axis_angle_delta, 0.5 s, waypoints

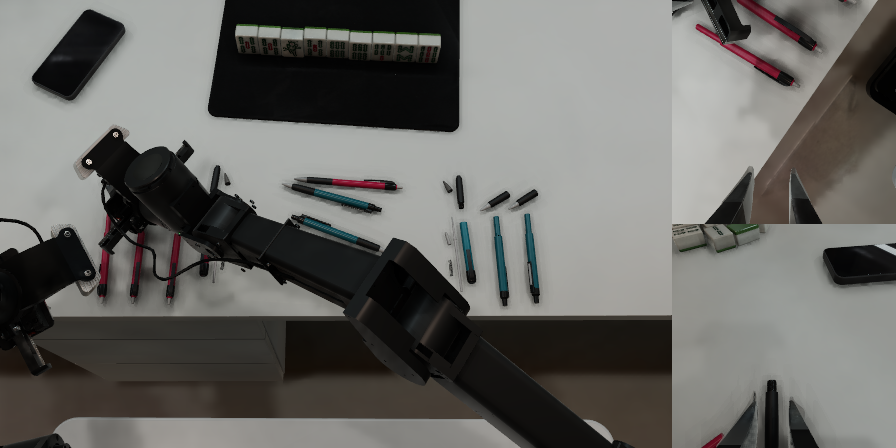R 387 293 25, 47 72 -51, 84 -55 0, 20. L 203 344 105, 26 0 -97, -83 -51 -22, 22. Camera 0 1 850, 37 0 -93, 0 -100 0

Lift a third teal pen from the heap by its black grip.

right position: -1.1 -4.4 5.3; rotation: 0.49 0.86 0.14 5.6; gripper: 2.1
left position: 0.0 0.0 0.0; gripper: 2.3
